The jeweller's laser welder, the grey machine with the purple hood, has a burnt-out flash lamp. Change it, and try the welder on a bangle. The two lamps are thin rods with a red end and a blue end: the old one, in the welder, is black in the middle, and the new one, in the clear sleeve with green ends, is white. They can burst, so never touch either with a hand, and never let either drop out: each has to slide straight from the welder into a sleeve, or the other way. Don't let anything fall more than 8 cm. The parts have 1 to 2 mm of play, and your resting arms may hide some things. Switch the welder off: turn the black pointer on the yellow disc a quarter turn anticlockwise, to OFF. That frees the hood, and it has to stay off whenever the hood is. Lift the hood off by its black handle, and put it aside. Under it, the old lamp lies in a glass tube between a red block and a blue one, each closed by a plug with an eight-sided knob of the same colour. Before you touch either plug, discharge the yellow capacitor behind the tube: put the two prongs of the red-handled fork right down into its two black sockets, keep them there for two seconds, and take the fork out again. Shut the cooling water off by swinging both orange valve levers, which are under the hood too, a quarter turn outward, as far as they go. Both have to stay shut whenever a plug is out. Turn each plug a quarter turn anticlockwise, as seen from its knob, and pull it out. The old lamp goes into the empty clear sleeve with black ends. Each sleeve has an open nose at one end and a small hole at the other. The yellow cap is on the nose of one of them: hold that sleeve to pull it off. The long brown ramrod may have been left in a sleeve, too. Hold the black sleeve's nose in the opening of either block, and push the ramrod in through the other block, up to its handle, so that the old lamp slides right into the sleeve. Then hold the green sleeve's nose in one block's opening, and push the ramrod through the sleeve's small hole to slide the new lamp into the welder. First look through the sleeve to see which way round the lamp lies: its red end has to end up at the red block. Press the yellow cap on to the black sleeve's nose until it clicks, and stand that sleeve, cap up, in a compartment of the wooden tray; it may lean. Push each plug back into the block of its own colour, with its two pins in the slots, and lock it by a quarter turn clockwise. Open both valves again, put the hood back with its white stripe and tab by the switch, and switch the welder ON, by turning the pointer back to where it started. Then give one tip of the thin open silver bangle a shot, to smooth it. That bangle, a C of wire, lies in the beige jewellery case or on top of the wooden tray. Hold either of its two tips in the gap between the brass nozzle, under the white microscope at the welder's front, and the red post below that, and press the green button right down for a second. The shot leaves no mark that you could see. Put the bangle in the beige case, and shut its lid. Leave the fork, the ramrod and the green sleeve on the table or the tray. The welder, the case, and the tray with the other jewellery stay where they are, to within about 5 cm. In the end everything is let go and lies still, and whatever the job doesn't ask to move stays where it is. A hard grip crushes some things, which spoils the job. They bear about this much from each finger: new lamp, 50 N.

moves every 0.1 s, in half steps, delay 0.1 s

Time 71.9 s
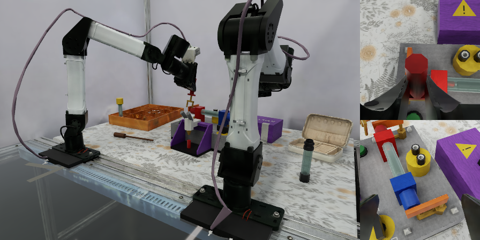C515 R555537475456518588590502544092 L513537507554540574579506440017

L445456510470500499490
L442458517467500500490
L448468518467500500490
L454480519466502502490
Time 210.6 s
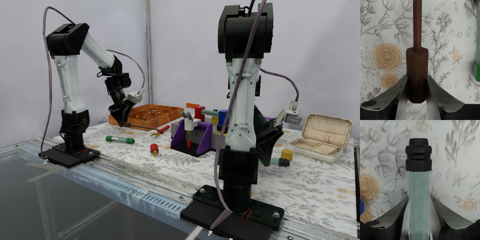C515 R568580418559579484472502404021 L438576510540591486457505410020

R495472511499486502490 L542436539510506498490
R498466519500480500490 L544444538507508499490
R499460526501472498490 L544448538507508499490
R501456531502466496490 L557440550510510498490
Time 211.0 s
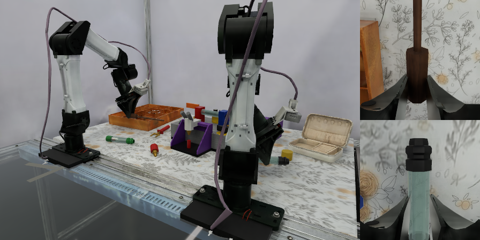C515 R567579419560579486477500403021 L446568516541590488452510413020

R502458529504470495490 L548446544512508497490
R505460537505468494490 L548450544512508497490
R505460542505466494490 L550452545512508497490
R505460546505462494490 L562448557514510498490
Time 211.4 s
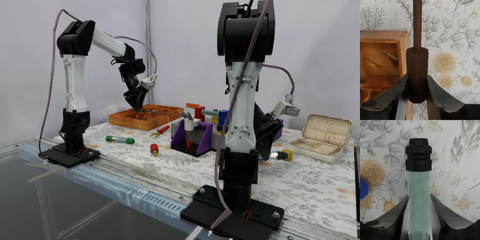C515 R567576421562578493490499401021 L454563522542590489448514416020

R505462542507468494490 L550454549512508497490
R504460544507466494490 L550460549514510498490
R504462546507464494490 L551466552514510498490
R502460549507460494490 L564464562517514497490
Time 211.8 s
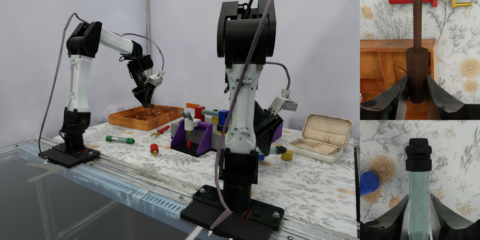C515 R567573424564577501504499400021 L463560529543590491445518419020

R502464545509466495490 L553468553517512497490
R498462548507460494490 L555480549517512497490
R497462551507454494490 L556490545516514498490
R494466548506456496490 L553488544516512498490
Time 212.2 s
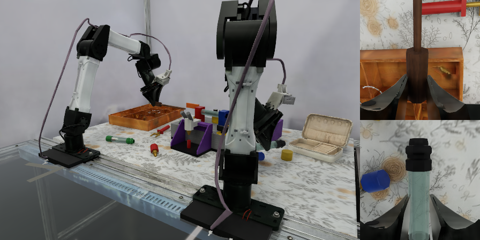C515 R568570427566574510518498402021 L472560536544589491441521422020

R495464550506450496490 L544492529516510498490
R494466552504444495490 L530492511513506499490
R493466554502438495490 L519482511516502498490
R492466556501434492490 L511480514513502499490
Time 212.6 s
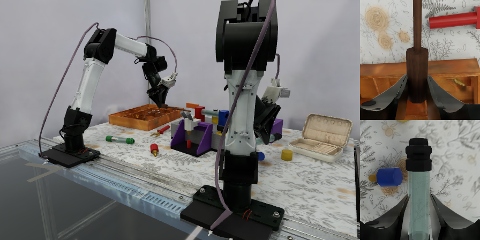C515 R568567432565573523537496407021 L479562537544589489437522425020

R495466555501432492490 L502482516513500499490
R498466554501432492490 L495480520513498501490
R498464554501432492490 L495480520513498501490
R495464555501430492490 L494480519511498500490
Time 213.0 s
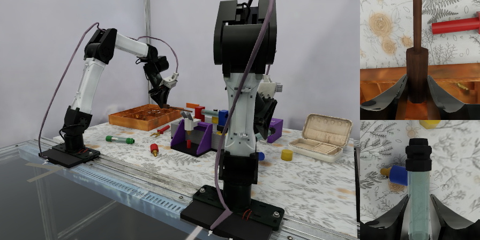C515 R567564436558572537561492421021 L480562537545589490437523426020

R493464558504430491490 L494480519511498500490
R494460561506428492490 L494480519511498500490
R495456564509428491490 L494480517511498500490
R494452566509428491490 L496480518511498500490
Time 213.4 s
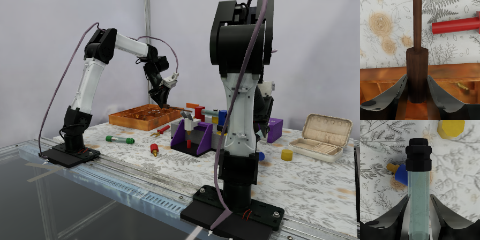C515 R566564439547574547580486441021 L480562537545589490437523426020

R495448570510426492490 L497480516511498500490
R495446574511426490490 L497480516511498500490
R494446576513426491490 L497480516511498500490
R492448575515426491490 L497480516511498500490
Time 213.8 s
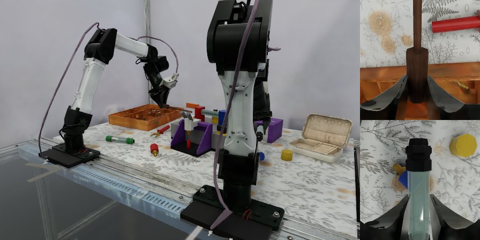C515 R566563443534576555593483466021 L480562537544589490437523426020

R492446575515424491490 L497480516509498500490
R492446575517424492490 L497480516509498500490
R489446572517424492490 L498480514509498500490
R485450568516424494490 L498480514509498500490
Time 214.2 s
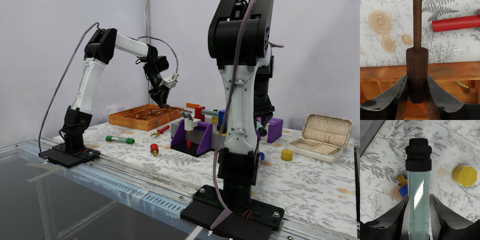C515 R566561450519576562598481494021 L480562537544589490437523426020

R483454562513424495490 L498480514509498500490
R482458560513424495490 L498480514509498500490
R483460558515424496490 L498480514509498500490
R480462554514424498490 L499480513509498500490
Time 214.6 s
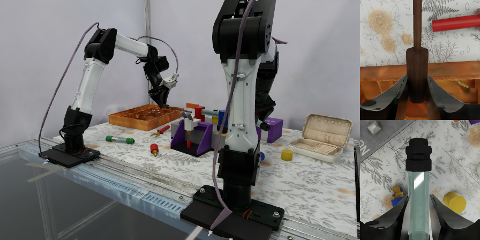C515 R565560456502576564595479523021 L480562537544589491437523426020

R481466553514424498490 L501480512508498497490
R479468552512424497490 L502480510508500497490
R480476544512430499490 L503478508506500496490
R482482536509436500490 L503480508506500496490
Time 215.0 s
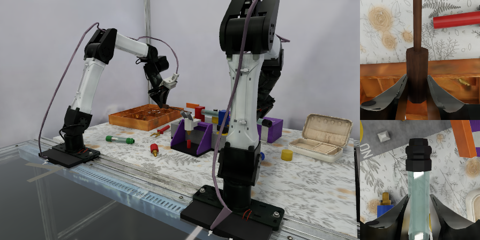C515 R565559461485578561583477550021 L479562538543590492437524426020

R480486530509446500490 L504480506506500496490
R479486528510456502490 L504480506506500496490
R478482525511466505490 L504480506506500496490
R474478528515474507490 L502480505504500495490
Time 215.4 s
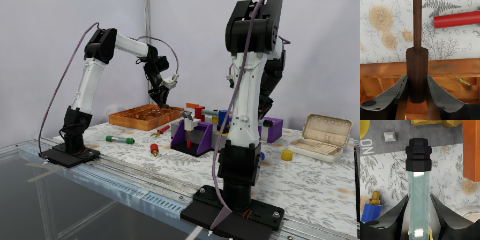C515 R565562463476581554571477567021 L479562538543590492437524427020

R473476531516480509490 L502480505504500495490
R470476532516484509490 L503480503
R468478536516486509490 L505480504
R469478534516486509490 L505480504
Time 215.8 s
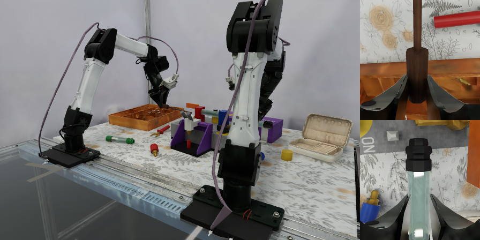C515 R565563464474581552568477570021 L479562538543590493437524427020

R474474532517488510490 L505480504
R482474531517490510490 L504482502
R484472530517490510490 L502484501
R484474530517490510490 L502484501
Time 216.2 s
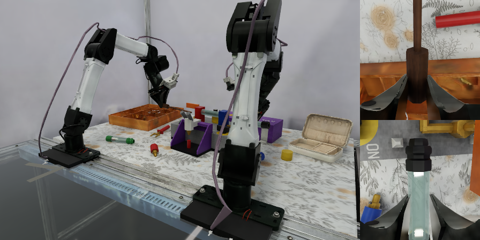C515 R563564464473582551567477571021 L479562538543590493437525427020

R484472530517490510490 L502484501
R484472530517490510490 L502484501
R484472530517490510490 L502484501
R484472530517490510490 L502484501
R484470530517490510490 L502488501
R485470528516492507490 L502492501
R487472525515492507490
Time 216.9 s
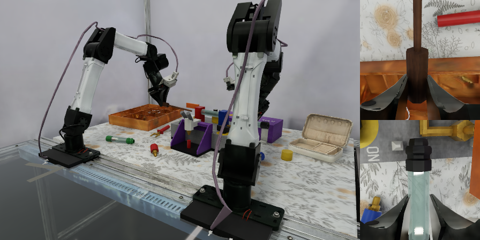C515 R563564465472581552566477571021 L479560538544590494437526427020

R487478518513494506490
R486480516512494508490
R486480516512494508490
R486480516510494507490
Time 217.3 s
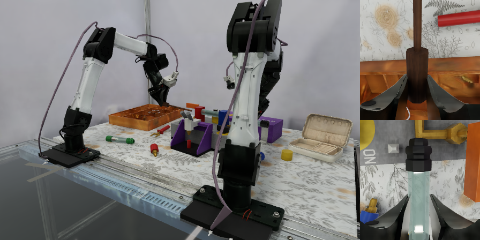C515 R563563466472580553566476571021 L480560538544590494437526427020

R487480514510494507490
R487480514510494507490
R487480514510494507490
R487480514510494507490
R487480514510494507490
R487480514510494507490
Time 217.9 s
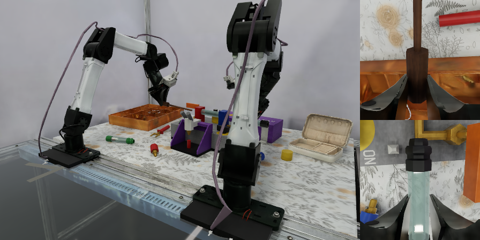C515 R563563466471580553566476571021 L480560539544589495437527427020

R490482513509494504490
R491486509507496503490
R496492505
R497494503
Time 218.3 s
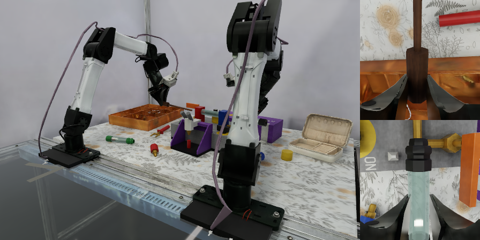C515 R561561468468577555565476572021 L480560539544589495437527427020

R499494502
R499496502
R499496502
R499496502
R499496502
R499496502
R500496500
R500496500
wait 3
R496498505 L506504496
R489500510 L510506492498500499490
R490500508 L510506492
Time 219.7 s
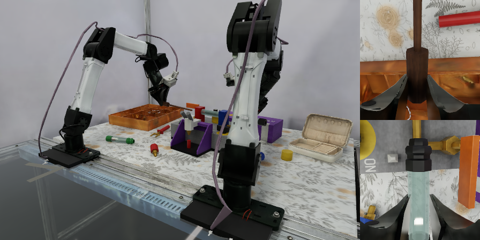C515 R561561468468577556565475572021 L480560538545589494437527427020

R488500512 L514506489497500497490
R491504511498502499490 L517508488
R491504509 L517508486
R491506511 L519510482497500497490
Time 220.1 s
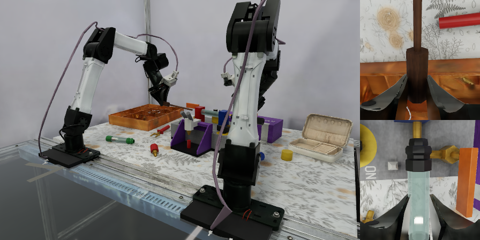C515 R559561470467576556563474573021 L480560538546589494437527427020

R494508513498504499490 L520512480495500496490
R497508512496504498490 L518514480495500498490
R500510509496506498490 L515514482
R503510503495506498490 L509514484
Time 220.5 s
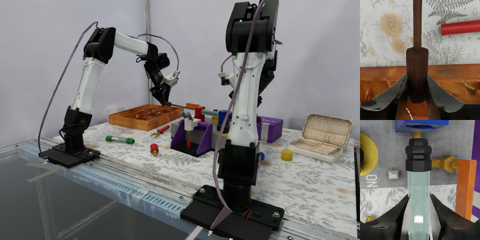C515 R557560471466575557562472574021 L482559537547588493437528427020

R506512501494508499490 L508514488
R509514500494508499490 L505514489
R509514500494508499490 L505514489
R509514500495506498490 L505514489
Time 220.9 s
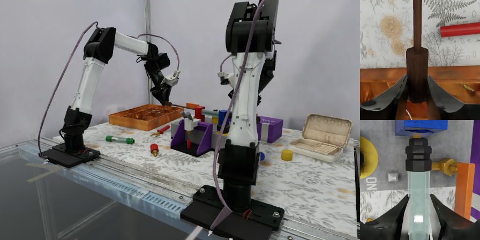C515 R556560472466575557562472573021 L483559537547588493437528427020

R509514500495506498490 L505514489
R507514499494506499490 L505514489
R507514499494506499490 L505514489
R508514497494506499490 L503510493
R508514497494506499490 L503504499
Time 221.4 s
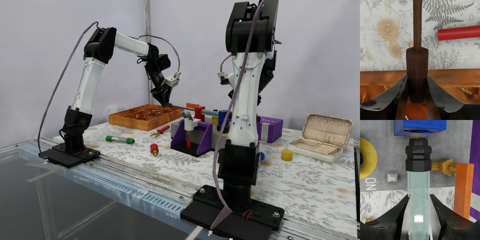C515 R556560472466575557562472573021 L483561536547588492437526427020

R508514497494506499490
R508514497494506499490
R508514497494506499490
R507514499494506499490
R507512499495506498490
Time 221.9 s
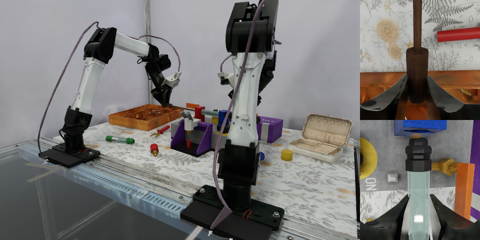C515 R557560472466575557562473573021 L483561535547588492437526427020

R507508499496504498490
R507502499
R504502500
R504502500
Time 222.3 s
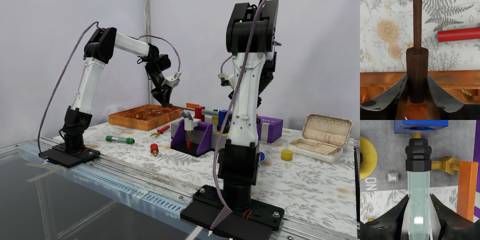C515 R557561472467576556563474573021 L484561535547588492438527427020

R504502500
R504502500
R504502500
R504502500
R504502500
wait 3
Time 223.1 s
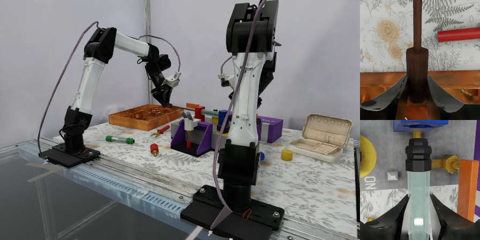C515 R557562472468576556564474573021 L484561535547588492438527427020

hold
R494498504 L504500495
R490496507498502499490 L509500491
R490496507 L512500488
R490496507 L516500483
R495498502 L517500481
L516500483
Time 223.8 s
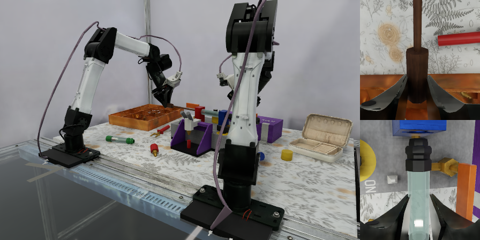C515 R556561473468577556564474572021 L485561534547588492438527426020

L514500484
L513500486
L507502490
L507502490
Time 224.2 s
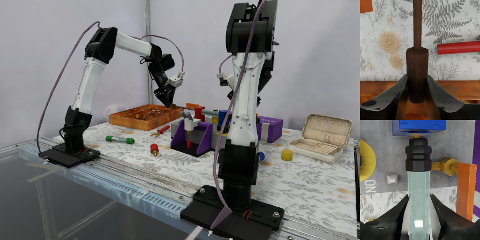C515 R556561473469577556565474572021 L488561532548587491438526427020

L507502490
L506502492
L503502493
hold
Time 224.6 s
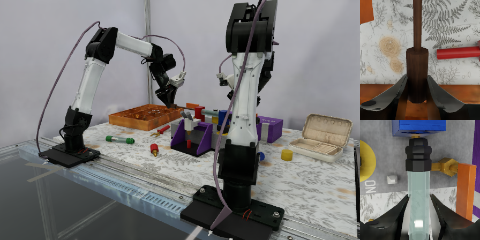C515 R556561473469577556564474572021 L489561531548587491438526426020

hold
hold
hold
hold
L496500500
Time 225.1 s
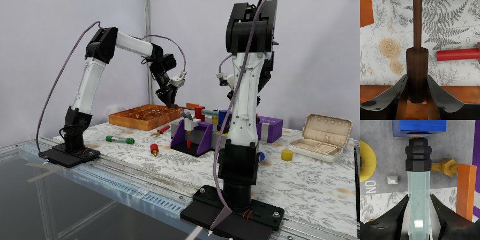C515 R556561473469577556564474572021 L490561530548587491438526426020

L495500502
L497498503
L497496503
L497496501
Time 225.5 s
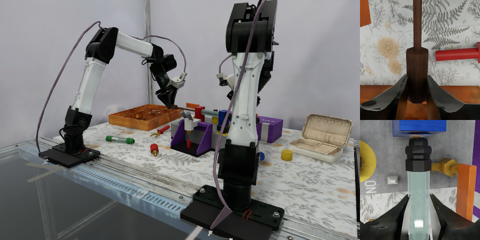C515 R556561473469577556564474572021 L489562530547588491438526426020

L497496501
L497496501
R497500503 L497494501
R491500505 L497494501
R488500508 L497494501
R487502509 L497494501
R488500512 L497494501
R490502513 L497494501
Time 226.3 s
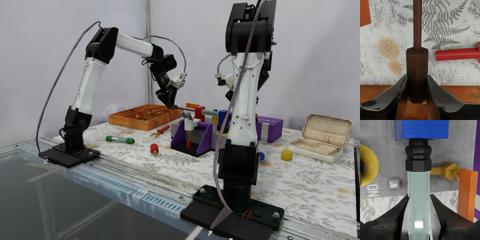C515 R555561473469577555564475572021 L489562530547588491438526426020

R488500512 L497494501
R491502509 L497496501
R494502504 L497494501
R494502504 L497496501
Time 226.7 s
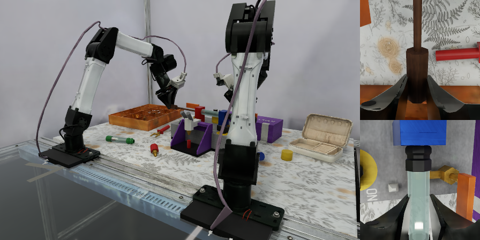C515 R554561474469578555565474572021 L489562530547588491438526426020

R494502504 L497496501
R494502504 L497496501
R494502504 L497496501
R496502505 L497496501
R496502505 L497496501
R496502505 L497496501
R496502505
R496502505
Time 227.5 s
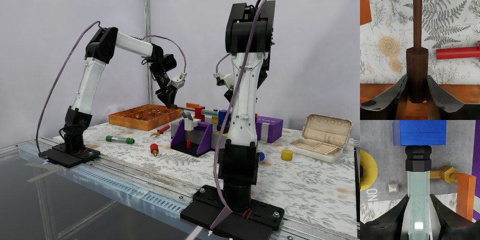C515 R554561474469578555565475572021 L489561531547588492438526426020

R496502505
R496502505
R496502505
R496502505 L505500494
R496502505 L512500488
R497500503 L518502484
R497500503 L522502479
R497500503 L529502476
R497502503 L534502474
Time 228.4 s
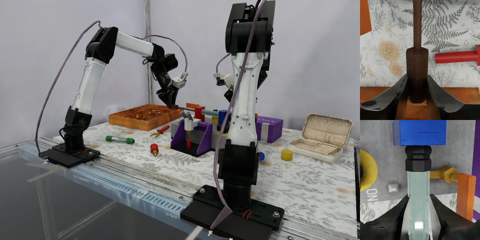C515 R554561474469578555565475572021 L491561528547588491437526427020

R497500503 L538502469
R497500503 L541502468
R497500503 L543502469
R497500503 L543502469
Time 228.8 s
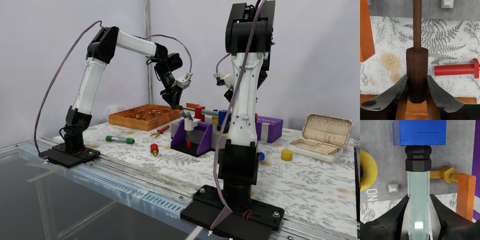C515 R554561474469578555565475572021 L496561524547588492437527427020

R497500503 L543502469498498499490
R497500503 L546502466
R497502503 L555502461
R497502503 L560502459
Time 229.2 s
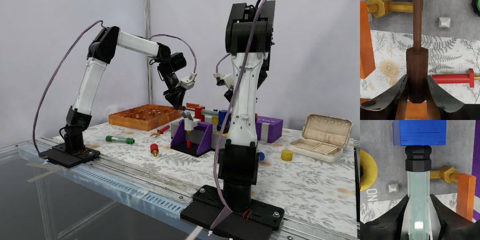C515 R554561474469578555565475572021 L499561520546589493438527426020

R497502503 L560504459495502496490
R497500503 L558508460493502497490
R497500503 L553510465491504496490
R497500503 L555510466491504496490
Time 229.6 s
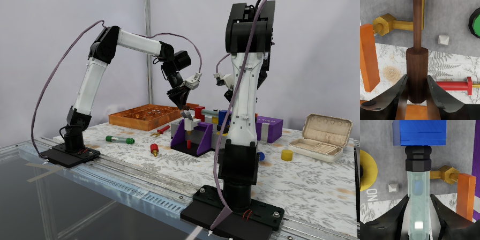C515 R554561474469578555565475572021 L504560517545589496439528426020

R497500503 L551510466491506496490
R497500503 L544512471491504496490
R497500503 L544512470491504496490
R497502503 L548512467492504494490
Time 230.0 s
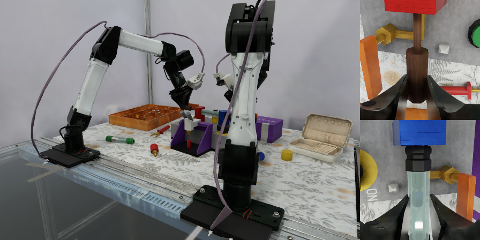C515 R554561474469578555565475572021 L506560515545589496438528426020

R497500503 L551512464492504494490
R497500503 L555512461492506494490
R497500503 L559512457492506494490
R497500503 L562510456490506493490
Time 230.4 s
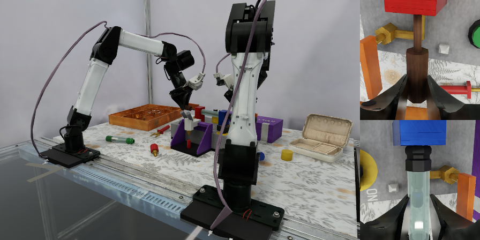C515 R554561474469578555565475572021 L506560515544590497439528426020

R497500503 L557510458490506493490
R497500503 L551510464488506492490
R497500503 L546510466488506492490
R497500503 L545510468489506491490
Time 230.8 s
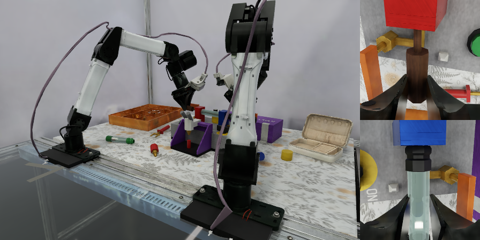C515 R554561474469578555565475572021 L508560514544590497439528426020

R497500503 L545510468489506491490
R497500503 L545510468489506491490
R497500503 L545510468489506491490
R497500503 L545510468489506491490
R497500503 L545510468489506491490
R497500503 L544508470491506491490
R497500503 L538506475493508492490
R497500503 L513502495495504496490
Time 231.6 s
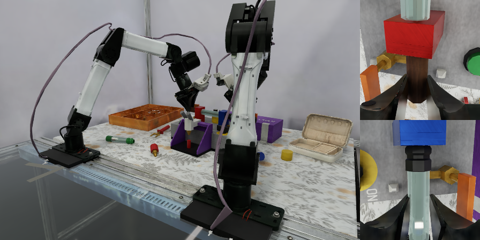C515 R554561474469578555565475572021 L512561510545589494438527426020

R497500503 L509500500495504496490
R497502503 L509500500495504496490
R497500503 L509500500495504496490
R497500503 L509500500495504496490
R497500503 L509500500495504496490
R497500503 L509500500495504496490
